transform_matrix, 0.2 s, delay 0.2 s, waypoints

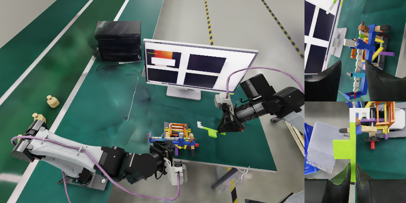R 214 -122 279, -16 71 -68, 99 7 -15, 7. L 113 54 268, 62 -73 -29, -62 -24 -74, 39. Camera -141 80 869, 60 11 -79, 18 -98 0
right matrix: 0.059 0.986 -0.155 0.214 0.699 0.070 0.712 -0.122 0.713 -0.151 -0.685 0.279; gripper: 0.007
left matrix: -0.471 -0.622 0.625 0.113 -0.643 -0.243 -0.727 0.054 0.604 -0.744 -0.286 0.268; gripper: 0.039

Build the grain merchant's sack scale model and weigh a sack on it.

right matrix: 0.060 0.986 -0.158 0.215 0.703 0.071 0.708 -0.122 0.709 -0.154 -0.688 0.275; gripper: 0.000
left matrix: -0.708 -0.417 0.569 0.127 -0.641 0.043 -0.766 0.009 0.295 -0.908 -0.298 0.284; gripper: 0.038
